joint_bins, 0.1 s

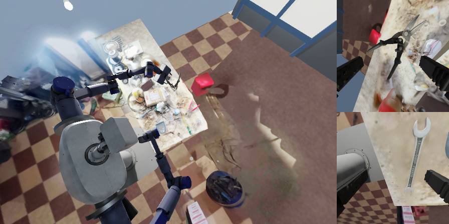R joints -5 98 12 -87 38 102 8, 239 6 39, 0 0 -100, 97 -24 0, 82. L joints 1 74 -56 -82 -30 84 37, 629 370 140, 45 -16 -88, -84 -41 -36, 82. Camera 337 -114 1144, 13 22 -97, 86 -51 1

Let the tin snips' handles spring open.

128 128 128 128 128 128 128 255 120 135 131 148 126 129 148 255
